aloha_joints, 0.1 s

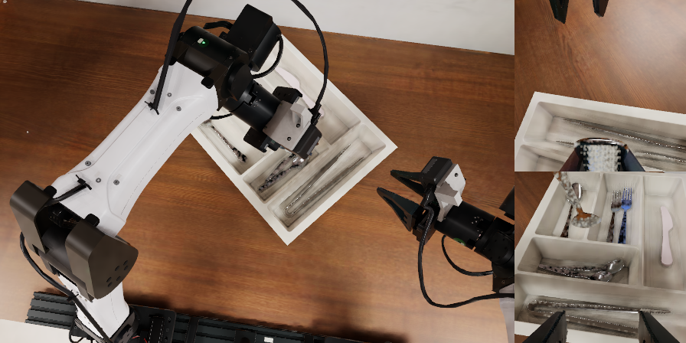R joints -19 75 52 -40 -60 -61, 308 -196 218, 49 75 -45, 84 -54 2, 38. L joints -25 118 114 -71 52 93, 347 -50 241, -20 -78 -59, -87 42 -26, 17. Camera 152 6 747, 26 4 -96, 15 -99 0
[-0.441, 2.055, 1.984, -1.245, 0.907, 1.616, 0.18, -0.325, 1.306, 0.906, -0.698, -1.048, -1.068, 0.41]

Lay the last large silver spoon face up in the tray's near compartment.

[-0.429, 1.960, 1.866, -1.251, 0.658, 1.700, 0.00, -0.374, 1.297, 0.985, -0.814, -0.958, -0.998, 0.42]
